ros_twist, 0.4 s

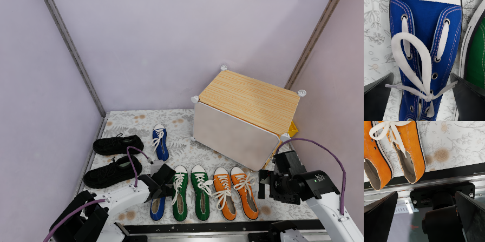R 130 -282 170, 33 -3 -94, -18 -98 -4, 86. L 214 172 29, 49 6 -87, 8 -100 -2, 85. Camera -110 64 894, 66 -1 -75, -2 -100 0

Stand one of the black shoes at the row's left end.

right_twist: {linear: {x: 0.000, y: 0.000, z: 0.000}, angular: {x: 0.00, y: 0.00, z: 0.00}}
right_gripper: {position: 0.087}
left_twist: {linear: {x: 0.051, y: 0.094, z: 0.226}, angular: {x: 0.01, y: -0.07, z: 1.21}}
left_gripper: {position: 0.086}
